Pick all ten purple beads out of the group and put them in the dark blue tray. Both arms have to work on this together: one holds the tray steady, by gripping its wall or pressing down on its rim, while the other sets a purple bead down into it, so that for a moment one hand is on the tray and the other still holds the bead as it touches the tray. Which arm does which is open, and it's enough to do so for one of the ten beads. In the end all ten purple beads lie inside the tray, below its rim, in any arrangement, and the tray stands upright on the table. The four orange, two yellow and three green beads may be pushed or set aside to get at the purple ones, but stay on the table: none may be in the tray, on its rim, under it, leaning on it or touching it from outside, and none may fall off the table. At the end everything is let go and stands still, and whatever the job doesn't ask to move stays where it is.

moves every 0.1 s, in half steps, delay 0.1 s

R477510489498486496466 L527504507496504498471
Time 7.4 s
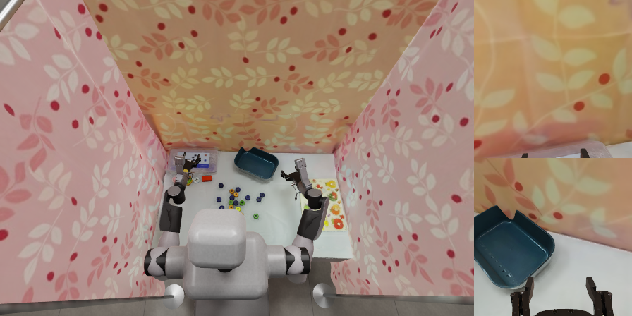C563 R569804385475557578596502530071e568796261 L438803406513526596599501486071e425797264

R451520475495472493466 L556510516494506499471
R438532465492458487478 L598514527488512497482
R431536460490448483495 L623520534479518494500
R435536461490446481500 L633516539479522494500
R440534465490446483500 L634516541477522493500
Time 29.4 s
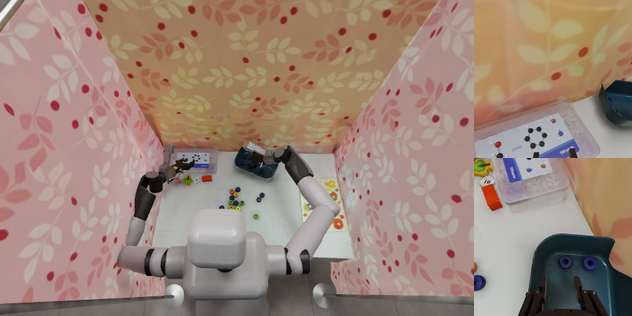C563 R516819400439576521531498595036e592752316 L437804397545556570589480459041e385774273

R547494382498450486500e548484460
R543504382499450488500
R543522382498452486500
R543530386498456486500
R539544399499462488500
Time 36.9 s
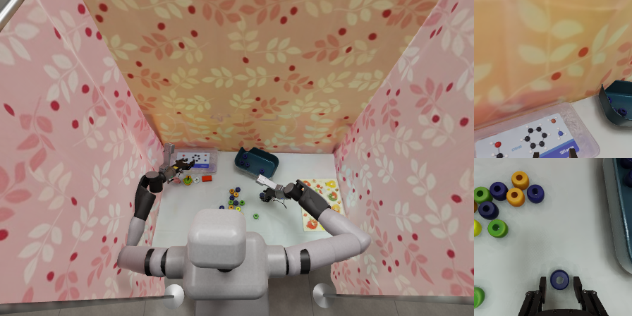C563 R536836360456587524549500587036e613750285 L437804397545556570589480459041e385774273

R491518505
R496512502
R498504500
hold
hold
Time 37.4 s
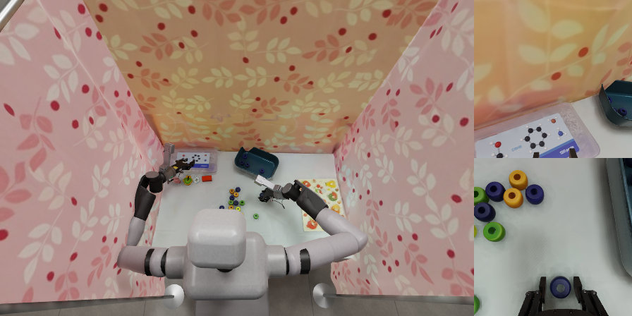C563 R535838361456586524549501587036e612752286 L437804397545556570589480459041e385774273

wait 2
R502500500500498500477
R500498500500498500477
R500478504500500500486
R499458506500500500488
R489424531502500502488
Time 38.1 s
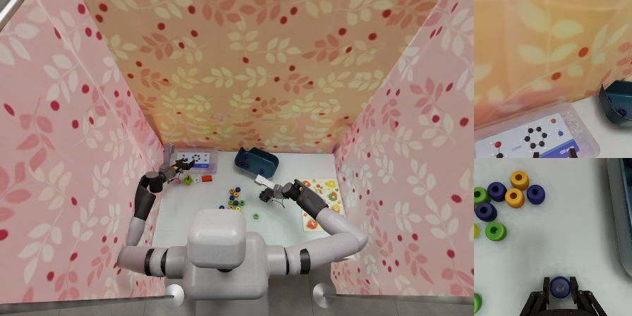C563 R535836361456587523548501588027e612752288 L437804397545556570589480459041e385774273

R482404554504502504488
R466408594507504507490
R457426614507504507490
R454454630507504507490
R453474634507504509490e427534583
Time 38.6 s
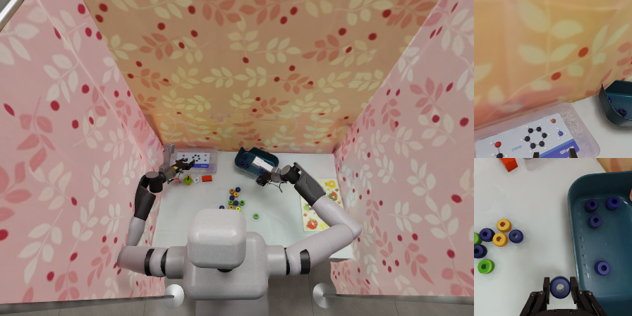C563 R528817384454584527551500586027e604754300 L437804397545556570589480459041e385774273

R454506630505506507490e416536580
R454526626505506509490
R464556607503504508490
R474578590502504504490
R486572554
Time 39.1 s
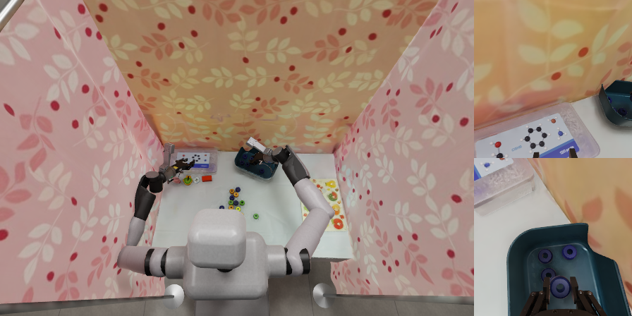C563 R519827414450580534555499583027e585760316 L437804397545556570589480459041e385774273

R493556527
R502538514
R501528506
R498512500
R498504498
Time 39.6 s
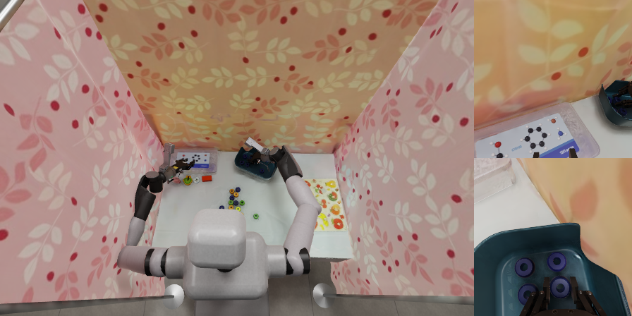C563 R518836418450580534556499583027e575762321 L437804397545556570589480459041e385774273

hold
hold
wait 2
R500500498500498500514
R500500500500500500511
R500482500500500500507
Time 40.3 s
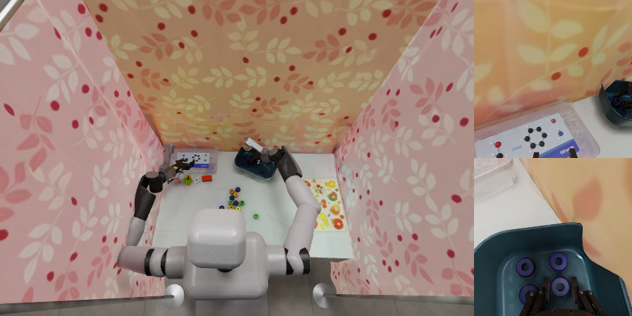C563 R518836417450580533555499583033e576762321 L437804397545556570589480459041e385774273

R498466498
R490434479500506500500
R481414456498512498500
R461422422496514496500
R452440401494518497500
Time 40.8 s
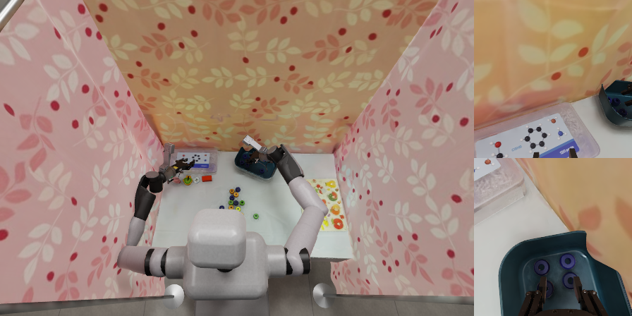C563 R515821409456583536563500578036e582763316 L437804397545556570589480459041e385774273

R440466382494518497500
R442482380491522495500
R431498373490522497500
R439504368489526491500
R434518346487530489500
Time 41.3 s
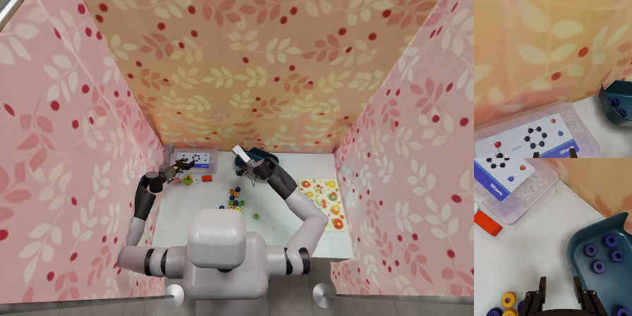C563 R503816386466586539577502564036e584771309 L437804397545556570589480459041e385774273

R424526324485532488500e448564468
R418534306483534488500e464526498
R420544294480536486500e481448565
R433558298478530484500e474398608
R458564330484524480500e447378621
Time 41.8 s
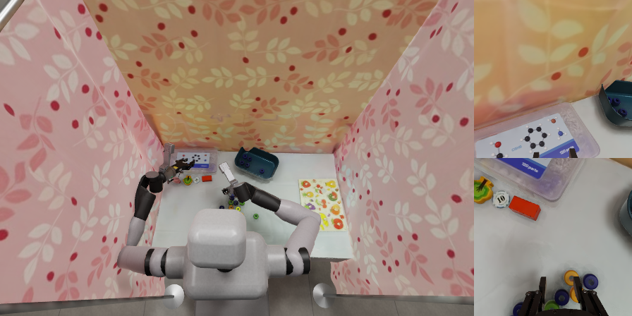C563 R484823354476590536590506544036e577771312 L437804397545556570589480459041e385774273

R484558397494516483500e445416585
R494544450501506488500e457460543
R498522484
R500504496
hold
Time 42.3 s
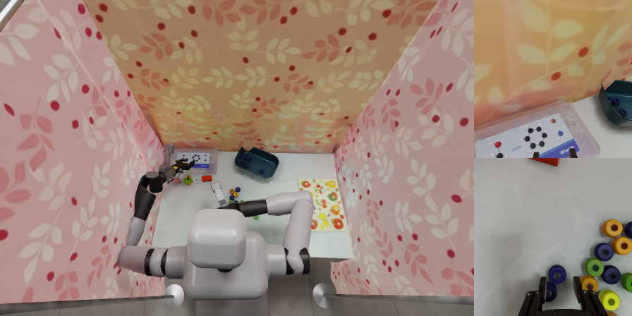C563 R482832340486593535593500537036e570759325 L437804397545556570589480459041e385774273

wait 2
R496510502
R491520505
R493524509e485482514
R495522507e486474518
R500518514
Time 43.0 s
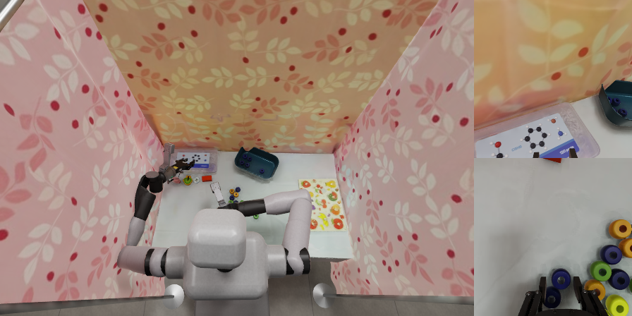C563 R480836341486593534593500537036e568758326 L437804397545556570589480459041e385774273

R499518510
R501512506e495488507
R500504500e495486509
hold
hold
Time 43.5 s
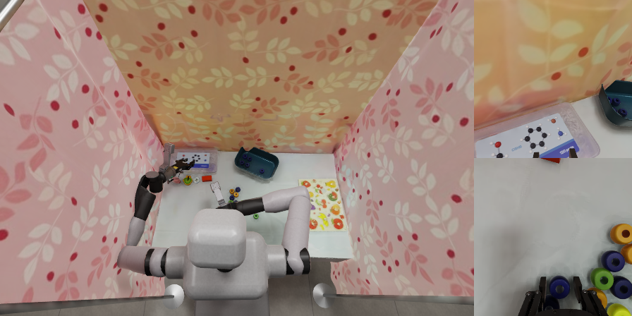C563 R480838342487593535593500537036e566756328 L437804397545556570589480459041e385774273

hold
hold
R500500500500500502478
R500500500500500502478
R507482511502500500486e504468514
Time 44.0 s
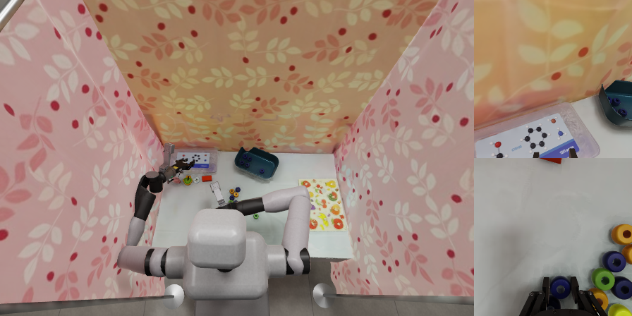C563 R480838342486593534593501537026e568753328 L437804397545556570589480459041e385774273

R512462521502500500488e510450517
R531444559504486502489
R548442583504476504489
R567442607506474503490
R567444609507468505490
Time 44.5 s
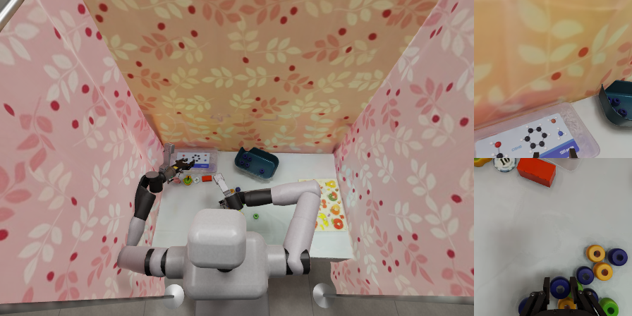C563 R488827355478592532585502553026e577741328 L437804397545556570589480459041e385774273

R574452616509468505490
R578458616508466503490
R579468614506464503490e545480471
R575472610506466503490e528486481
R552486569502482502490
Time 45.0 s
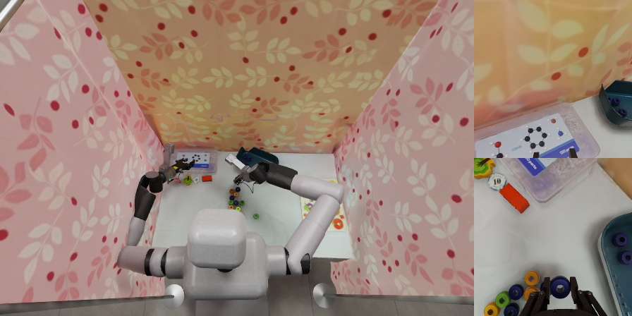C563 R504817382462589526560502580026e590731323 L437804397545556570589480459041e385774273

R554494570504480502490
R562500588505466506490
R576522600504472502490
R566542585504476500490
R542570548502480500490e460548521
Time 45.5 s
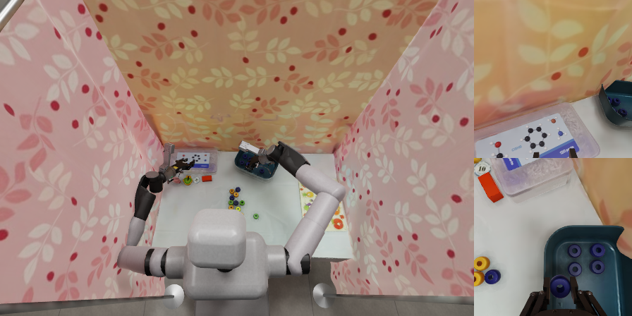C563 R517820402453586518538501593026e587730325 L437804397545556570589480459041e385774273

R529588521502486500490e465564512
R508576497498494502490
R503554492
R499532494
R502526496
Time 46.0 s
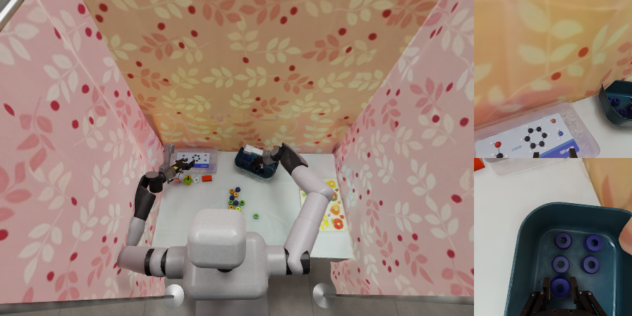C563 R521835404452586516532500595026e581739327 L437804397545556570589480459041e385774273

R502514498
R500506498
hold
hold
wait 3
R502500498500498500514
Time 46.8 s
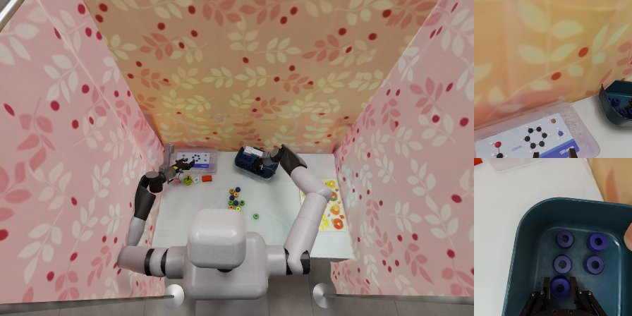C563 R521836404452586516532500595026e580740328 L437804397545556570589480459041e385774273

R502500498500498500511
R500484502500500500507
R501466506
R492430501
R487404493500502502500
